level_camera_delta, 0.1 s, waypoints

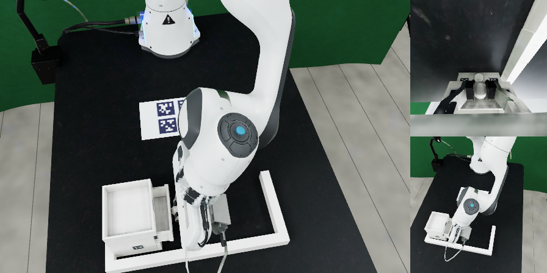R -52 700 283, -36 93 -5, 14 0 -99, 18. Camera 776, 0 83 55, 100 0 0

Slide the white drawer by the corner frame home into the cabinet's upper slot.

R473500497500498498482
